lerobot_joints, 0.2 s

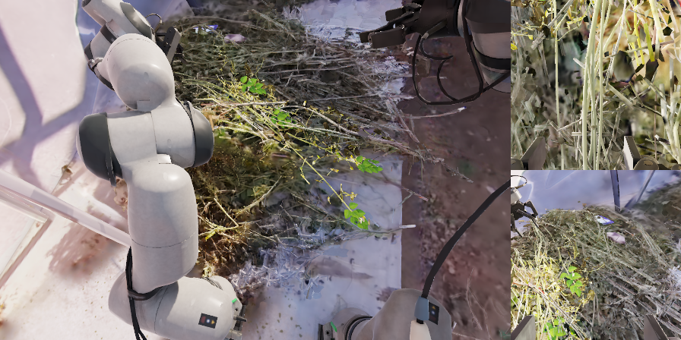R joints 73 -28 -64 -115 27 139 -67, 632 -107 543, 48 70 -53, 82 -57 0, 89. L joints -2 41 42 -74 -50 109 149, 720 490 286, 29 -23 -93, -92 18 -34, 70. Camera 70 -1 923, 41 19 -89, 21 -97 -11
{"right_j1.pos": 73.4, "right_j2.pos": -27.7, "right_j3.pos": -64.0, "right_j4.pos": -114.8, "right_j5.pos": 27.3, "right_j6.pos": 139.0, "right_j7.pos": -67.5, "right_grip.pos": 100, "left_j1.pos": -1.8, "left_j2.pos": 41.4, "left_j3.pos": 42.2, "left_j4.pos": -73.9, "left_j5.pos": -50.0, "left_j6.pos": 108.7, "left_j7.pos": 148.7, "left_grip.pos": 78}

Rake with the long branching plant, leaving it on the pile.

{"right_j1.pos": 73.4, "right_j2.pos": -27.7, "right_j3.pos": -64.1, "right_j4.pos": -114.8, "right_j5.pos": 27.3, "right_j6.pos": 139.0, "right_j7.pos": -67.5, "right_grip.pos": 100, "left_j1.pos": -1.0, "left_j2.pos": 41.9, "left_j3.pos": 41.7, "left_j4.pos": -72.9, "left_j5.pos": -50.0, "left_j6.pos": 108.3, "left_j7.pos": 149.0, "left_grip.pos": 79}
